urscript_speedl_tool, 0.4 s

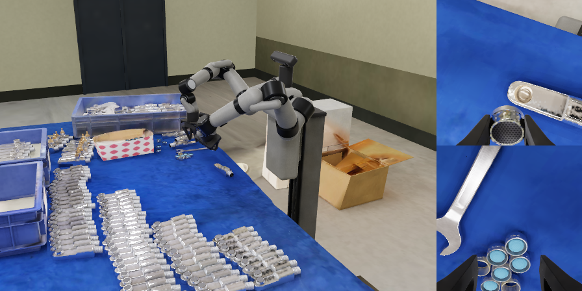R -118 698 2011, 1 100 0, 78 0 -62, 41. L -19 666 1810, 28 73 62, 71 27 -65, 22. Camera 780, 0 34 94, 100 0 0

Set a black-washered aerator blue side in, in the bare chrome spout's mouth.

speedl(in_tool([0.001, -0.001, 0.000, 0.00, 0.00, 0.00]), a=5) # right
rq_move(137) # right
speedl(in_tool([-0.005, -0.004, 0.048, -0.42, -0.45, 0.34]), a=5) # left
rq_move(225) # left
